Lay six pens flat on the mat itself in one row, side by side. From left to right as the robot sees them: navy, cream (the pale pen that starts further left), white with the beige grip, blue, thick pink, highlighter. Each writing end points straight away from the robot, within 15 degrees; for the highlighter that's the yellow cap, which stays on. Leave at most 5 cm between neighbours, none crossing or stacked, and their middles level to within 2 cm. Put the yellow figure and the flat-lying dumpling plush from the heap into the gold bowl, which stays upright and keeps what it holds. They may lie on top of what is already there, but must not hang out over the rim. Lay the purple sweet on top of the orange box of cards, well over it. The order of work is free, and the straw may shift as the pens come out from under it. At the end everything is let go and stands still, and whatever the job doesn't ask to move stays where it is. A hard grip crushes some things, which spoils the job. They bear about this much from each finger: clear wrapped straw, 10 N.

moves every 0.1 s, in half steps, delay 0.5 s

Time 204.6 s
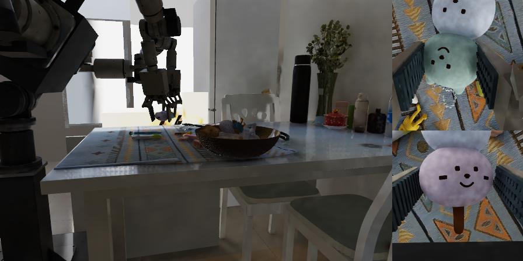C510 R467532482509594533596500472052e462422402 L472529498498591458400499502036e431468578

R500500500500500500493
R500500500500500500493
R500500500500500500493 L500500500500500500529
L500500500500500500529
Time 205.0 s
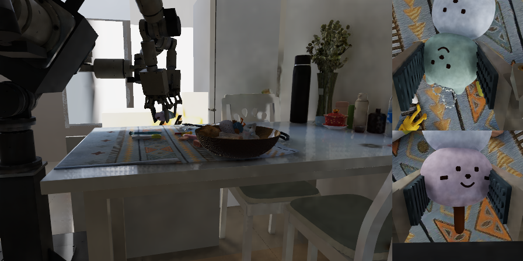C510 R467531482509594533596500472039e462422402 L472529498498591458400499502036e431468578

L500500500500500500520
hold
hold
hold
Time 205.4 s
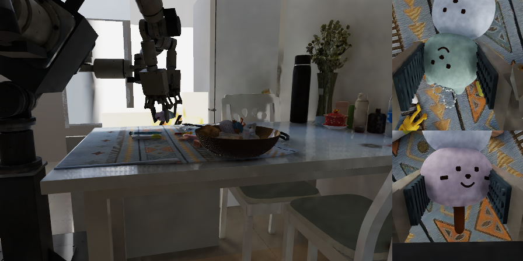C510 R467531482509594533596500472039e462422402 L472529498498591458400499502043e431468578

hold
L499490506
L500478510
L502476512
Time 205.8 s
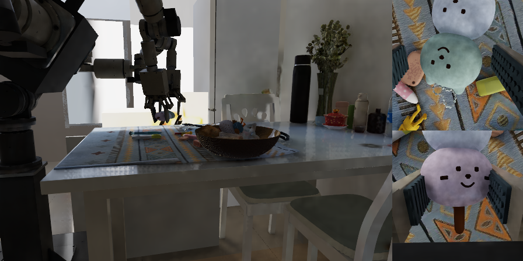C510 R467531482509594533596500472039e462422402 L472529498498591458400499502064e431468578

L502480512
L502482509
L501482507
L501484507
L501490504
R500488500 L501484507500500500493
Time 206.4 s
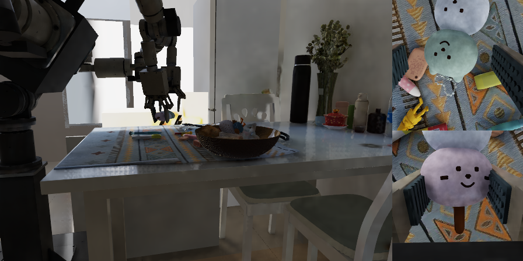C510 R467531482509594533596500472039e462422402 L472524500498591458400499503064e431466579

R500476500 L500476510500500500493
R500472500 L502476512502500499486
R500480500 L500484510502500499486
R501492502 L500492503499500498486
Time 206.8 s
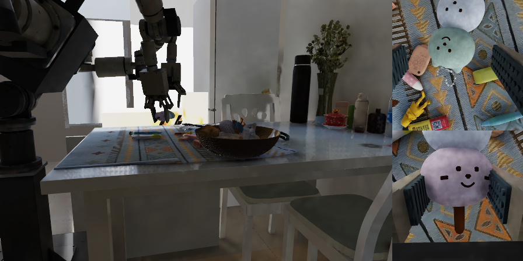C510 R467531482509594533596500472039e461421402 L472521501498591458400499503064e431464580

R500496500 L500498500500500500487
R500494500 L500500500500500500491
R500494500 L500500500500500500495
R500496500
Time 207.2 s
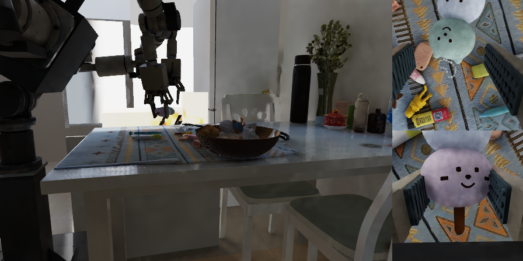C510 R467527482509594533596500472039e461420400 L472516504499591458400500503048e431462581

R500496500
R500494500
R500494500
R500496500
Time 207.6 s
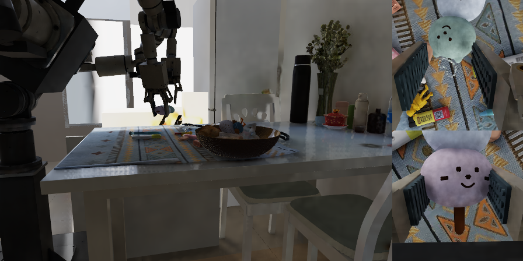C510 R466526482509594533596500472039e461419400 L472516504499591458400500503035e431461581

R501496502
hold
hold
hold
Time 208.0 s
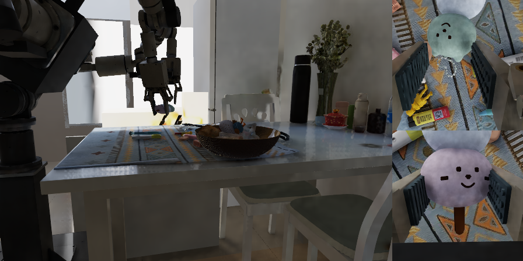C510 R467525482509594533596500472039e461418400 L472516504499591458400500503035e431461581

hold
R531500487500512500490e507500489
R611498453500544500490e519504466
R692498402498578501490e531508443
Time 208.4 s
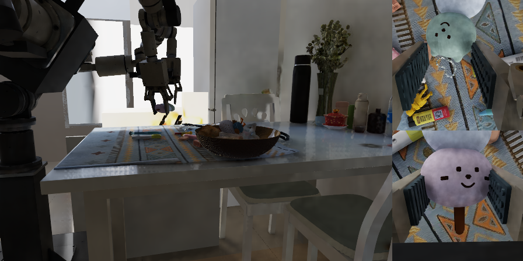C510 R467524482509594533596500472039e461419398 L472516504499591458400500503035e431461581

R728498352500598500490e534512428
R715500321502602499490e533514424
R668500326500588500490e525514436
R597500385500554500490e514510460
R533500458502518499490e504502483
R505500493
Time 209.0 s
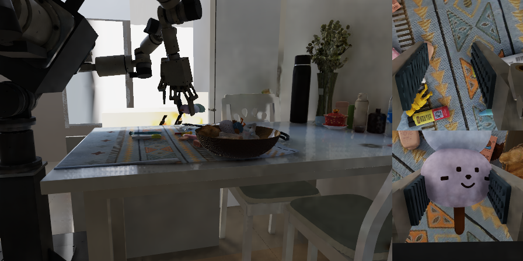C510 R504523461525594523567500426039e466420389 L472516504499591458400500503035e431461581

hold
hold
hold
R500512500 L500500500499488506500
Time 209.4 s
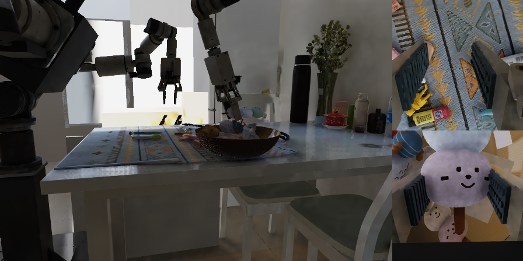C510 R527524436533594511530501405039e470422379 L472516504499591458400500503035e431461581

R500524500 L500500500499476511500
R499528498 L500500500500474513500
R499528498 L500500500500476513500
R500526500 L500500500500476510500
R500526500 L500500500500474510500
R500528500 L500500500500474513500
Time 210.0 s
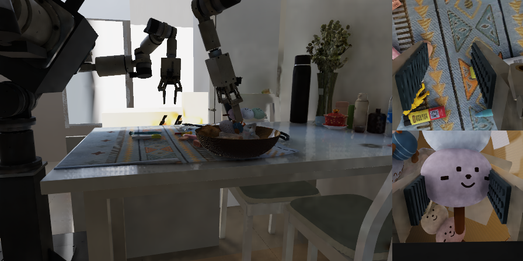C510 R528526436533594511530501405039e470423379 L472516504499591458400495493035e431461581

R500528500 L500500500500474513500
R499526498 L500500500502474512500
R499526498 L500500500502476512500
R500520500 L500500500500458518500
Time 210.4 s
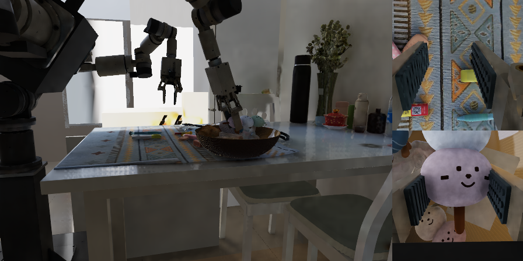C510 R528532436533594511530501405039e472426380 L472516504499591458405486473035e431461582

R500514500 L500500500500440528500
R500514500 L500500500500468516500
R500514500
R499506498498500501524
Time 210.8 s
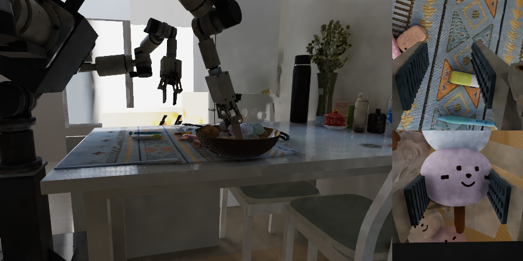C510 R527538436533594511530501405039e473429381 L472516504498591458414478455035e431460582

R499500498500500500524
R501500502500500500517
hold
hold
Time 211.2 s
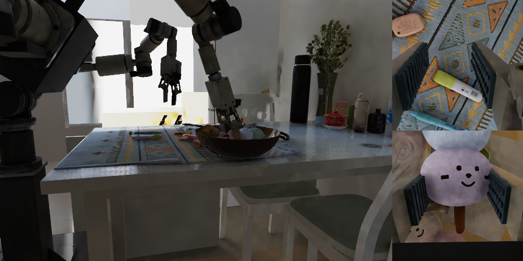C510 R528541436533594511530501405039e473431382 L472516504499591458431468435035e431460582

hold
hold
R500496500 L509508498500498497500
R500490500 L519516498502498493500
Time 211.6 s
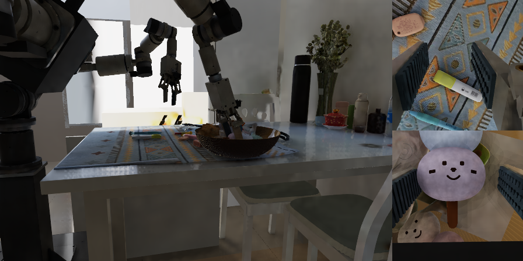C510 R528541436532594510530500404061e473431382 L472516504499591458431468435035e431460582

R500488500 L519518498501500492500
R500490500 L517518496501500492500
R500490500 L519520498502498493500
R500488500 L520518496501498492500
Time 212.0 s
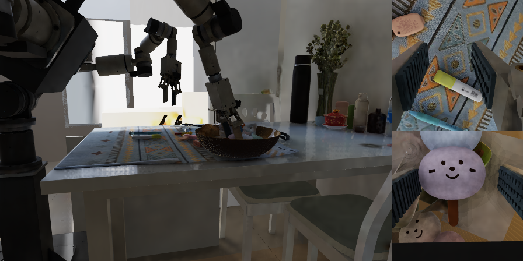C510 R528541436532594510530500405061e473431382 L473517503500591458431469434035e431460582

R500492500 L512512498
R500490500 L510512500502500496500
R500482500 L519516498502500493500
R501480502 L519518495501500492500
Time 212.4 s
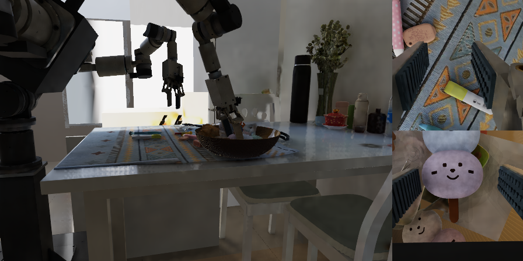C510 R527538436532594510530500405061e473430382 L478521503506591459430474433035e431462582

R501480502 L519518495501500492500
R500480500 L519520498501498492500
R500480500 L519520498501498492500
R500486500 L510512500
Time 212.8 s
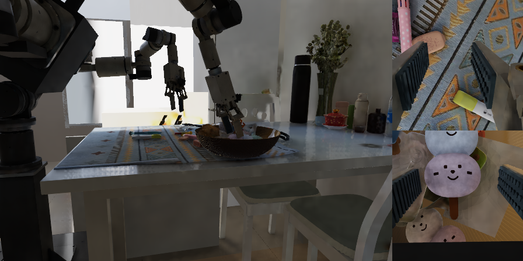C510 R527535436532594510530500405061e472428381 L481524502511591459430478432035e431464582

R501486502 L512512498502500496500
R500482500 L519516498501500492500
R500480500 L519518498501500492500
R501480502 L519518498502498493500
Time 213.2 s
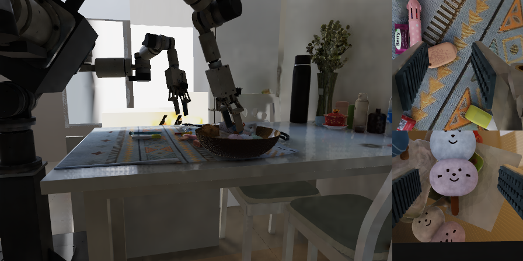C510 R527531436532594510530500405061e471426380 L486528501518590460429484432035e431466581

R501482502 L517516496501498494500
R500484500 L516516497501500494500
R500486500 L513514497501500494500
R500488500500500500493 L512512498501500494500
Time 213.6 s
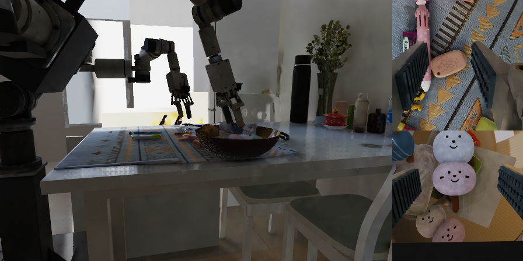C510 R527527436532594510530500405061e471424380 L489531501522589461428488431035e431468581

R500490500500500500493 L510512500501500494500
R500492500500500500486 L509510498
R501492502500500500486 L509508498500498497500
R501492502500500500486 L509508498502498496500
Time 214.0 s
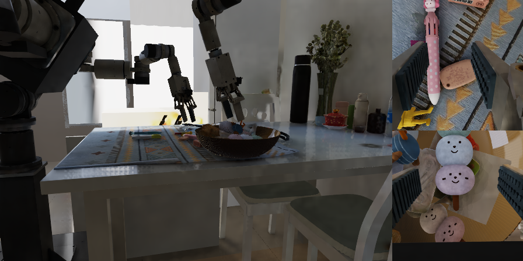C510 R527524436532594510530500405061e470422379 L493534500527588461429491431035e430470580

R498494501500500500490 L507508499
R500496500500500500494 L507508499500500497500
R500496500 L507506499
R500496500 L504506499500500497500
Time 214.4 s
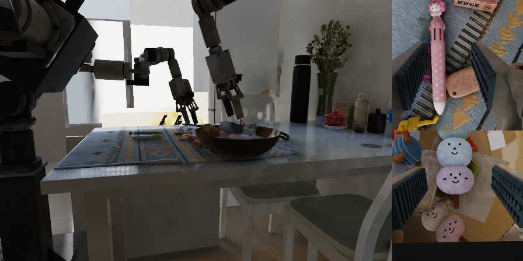C510 R528522436532594510530500405046e469421379 L495536500530587462429494430035e430472579

R500496500 L504506499
R500496500 L504504499
R500496500 L504504499500500497500
R500496500 L503504500
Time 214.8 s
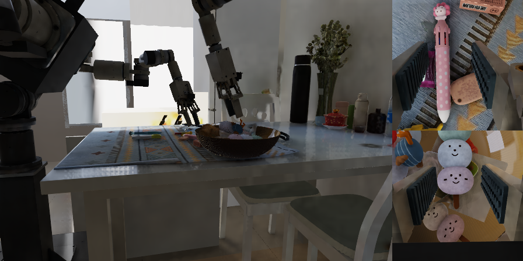C510 R528521436532594510530500405036e469421379 L497538500532587462429496430035e430473579

L503504500
R501498502 L504504499
R501496502 L504504499500500497500
hold
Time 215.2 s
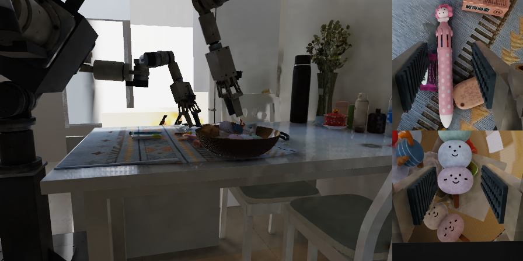C510 R527520436532594510530500405036e469420379 L498539499534586462429497430035e430474578

R498498501 L503502500
R498496501 L503504500
L502504499502500499500
R500498500 L504504499
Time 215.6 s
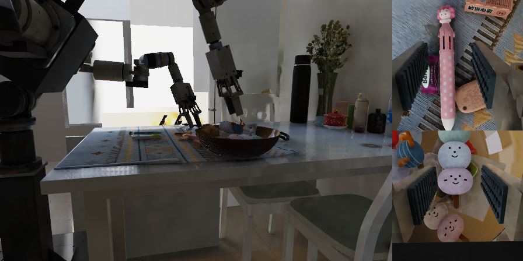C510 R528520436532594510530500405036e469420379 L499540499535586462429498429035e430474578

R500496500 L504504499
L503502500500500497500
hold
hold
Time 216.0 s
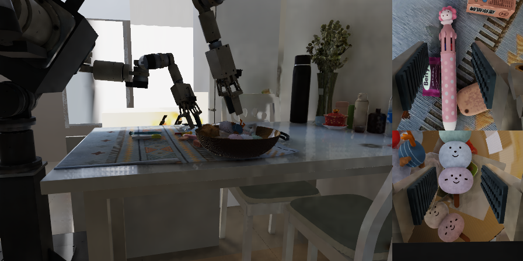C510 R527519436532594510530500405036e469420379 L499540499536586463429499429035e430475578

hold
hold
L505510496
L508520491
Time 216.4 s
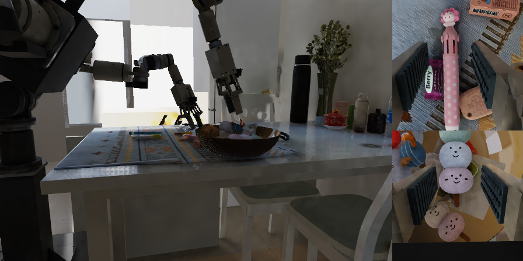C510 R527519436532594510530500405036e468420379 L500541499537585463430500429035e430475578

L510524490
L510524490
L510522490
L509518492
L506514495
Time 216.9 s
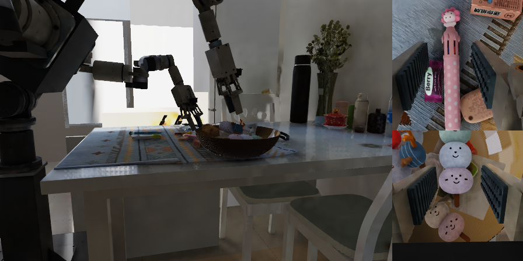C510 R527519436532594510530500405036e468420379 L501543498537585463430500429035e430476576

L503512495
L503512495
L503512495
L503506497500498500493
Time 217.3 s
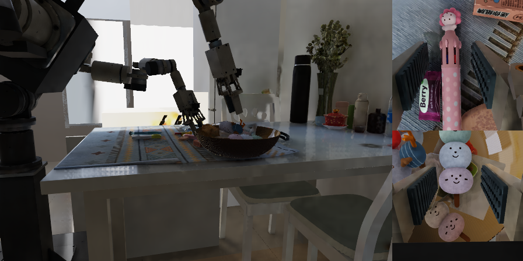C510 R527519436532594510530500405036e468420379 L503548496537585463430500429035e429478572

L502502499500498500493
L500500500500500500486
L500500500500500500486
L500500500500500500486
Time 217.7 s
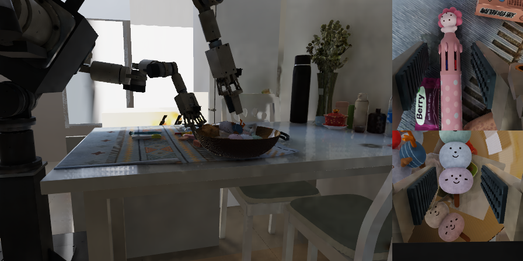C510 R527519436532594510530500405036e468420379 L504550495537585463430500429035e429479570

L500500500500500500489
L500500500500500500490
L500500500500500500494
L500500500500500500494
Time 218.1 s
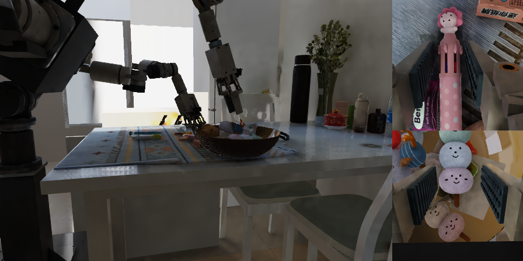C510 R527519436532594510530500405036e468420379 L504550495537585463430500428018e429479569

L500488500500500500494
L500476500
L500472500
L500472500
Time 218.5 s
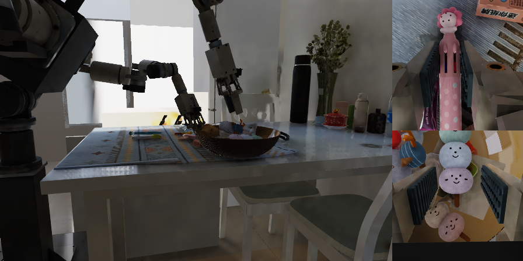C510 R527519436532594510530500405036e468420379 L504550495537585463430500428016e429479569

L502472499
L502472499
L500472500
L500474500
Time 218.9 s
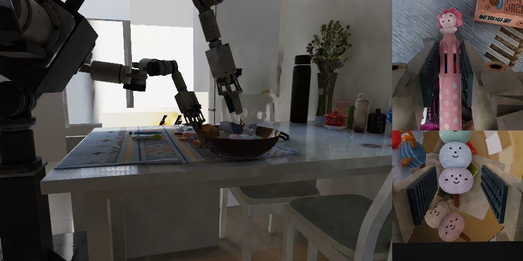C510 R527519436532594510530500405036e468420379 L504546495537585463430500429016e430477570

L500474500
L500482500
L502482499
L500474500
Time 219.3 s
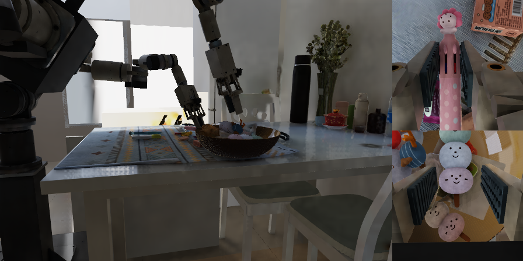C510 R527519436532594510530500405036e468420379 L504540495537585463430500429016e430474570

L500472500
L502472499
L502472499
L500474500
